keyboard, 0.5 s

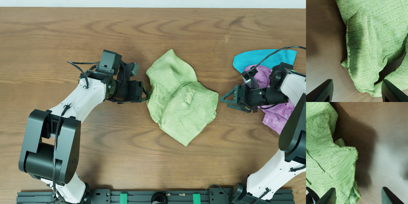R 273 857 306, -71 69 11, 68 72 -13, 46. L -28 838 316, 61 78 11, 79 -59 -14, 51. Camera 908, 1 94 33, 100 -2 0

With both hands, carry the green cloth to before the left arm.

R> a18 f22 s2 e3 L> d18 f15 w1 q1 x1
